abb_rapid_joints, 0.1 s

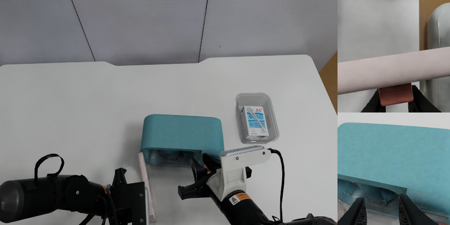R joints 86 73 -16 93 -57 -35, 185 -113 180, 79 33 -51, 26 -94 -20, 26. L joints -57 87 -29 -49 19 74, 101 35 94, -4 -48 -88, -100 -3 6, 19. Camera 11 -30 720, 49 -3 -87, -6 -100 0
T_ROB_R: MoveAbsJ [86.2,72.8,-15.9,92.8,-56.6,-34.8], vmax, fine, tool0;
T_ROB_R: g_MoveTo 26.5;
T_ROB_L: MoveAbsJ [-57.0,86.8,-29.4,-49.2,18.5,74.4], vmax, fine, tool0;
T_ROB_L: g_MoveTo 19.0;

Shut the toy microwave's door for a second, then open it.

T_ROB_R: MoveAbsJ [87.7,85.9,-17.1,91.9,-57.5,-28.1], vmax, fine, tool0;
T_ROB_R: g_MoveTo 27.8;
T_ROB_L: MoveAbsJ [-57.1,85.9,-29.3,-51.1,17.7,76.1], vmax, fine, tool0;
T_ROB_L: g_MoveTo 17.1;
